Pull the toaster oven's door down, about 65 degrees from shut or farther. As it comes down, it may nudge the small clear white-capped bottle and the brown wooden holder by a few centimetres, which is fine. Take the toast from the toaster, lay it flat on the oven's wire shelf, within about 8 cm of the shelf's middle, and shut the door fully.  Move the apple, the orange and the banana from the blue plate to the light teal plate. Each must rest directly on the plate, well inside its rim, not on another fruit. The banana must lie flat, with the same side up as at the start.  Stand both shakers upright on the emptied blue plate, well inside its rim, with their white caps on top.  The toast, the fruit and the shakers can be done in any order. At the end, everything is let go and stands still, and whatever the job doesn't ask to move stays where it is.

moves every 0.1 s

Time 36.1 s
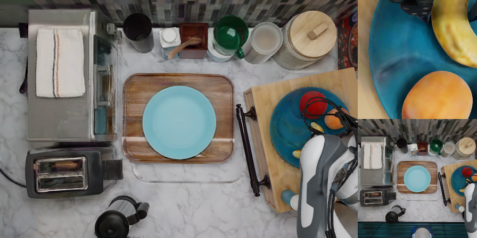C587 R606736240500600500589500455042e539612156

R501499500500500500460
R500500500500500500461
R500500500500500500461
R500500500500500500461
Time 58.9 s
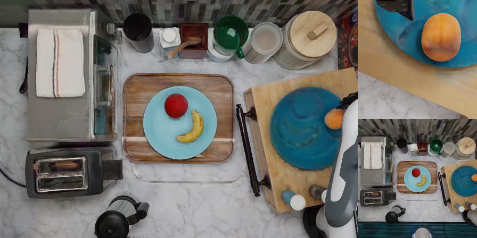C587 R618717259500600499554500416077e546620166

R507529505500501500500
R505525504
R502511502
R500510501
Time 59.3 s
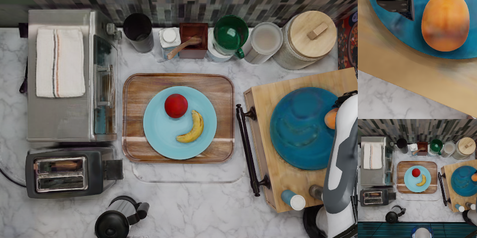C587 R620726260499600499553500415077e548624169

R499513500
R500516501
R501512501
R500507501
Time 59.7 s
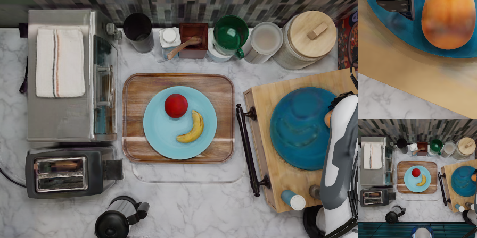C587 R620731260499600499553500415077e549625170

R500506500
R500508500
R500508501
R500507501
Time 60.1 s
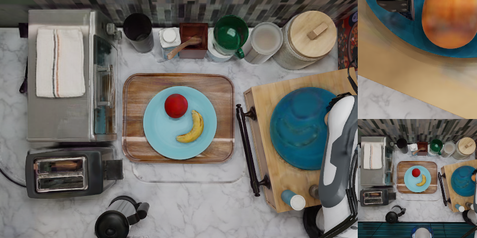C587 R620734260499600499553500415077e549625171

R500504501501501499460
R500502500501501499460
R499500500500500500460
R499498500500500500460
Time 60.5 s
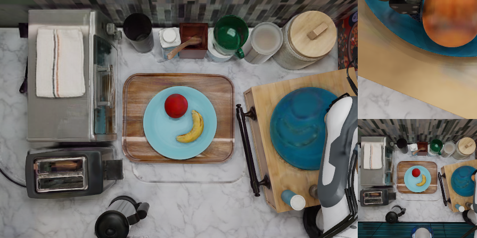C587 R620735260500600500553500415061e549625171

R500499500500500500460
R500500500500500500460
R500500500500500500460
hold
R493483500
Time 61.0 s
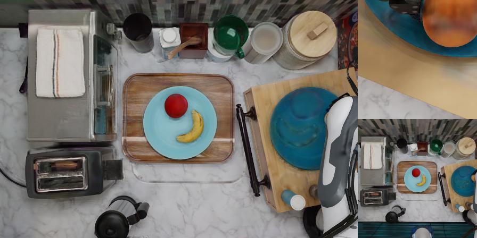C587 R620735260500600500553500415061e549625171

R486467499
R474465497
R469478496
R479495498
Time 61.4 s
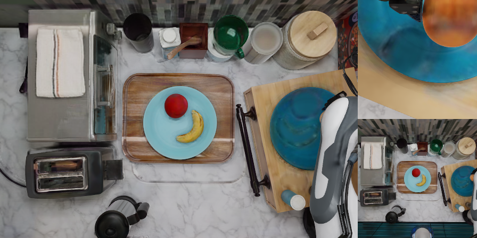C587 R610723260499600500553500415061e542618165

R480494499
R475490497
R464488496
R465489497500499499490
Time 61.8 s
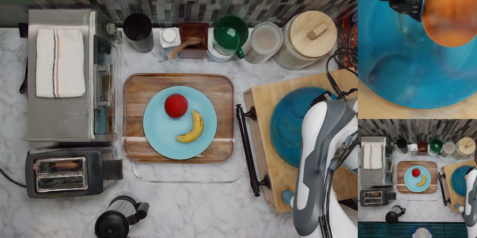C587 R598718259499600500553500415061e537614161

R469493497
R469495497
R467495497
R466494497
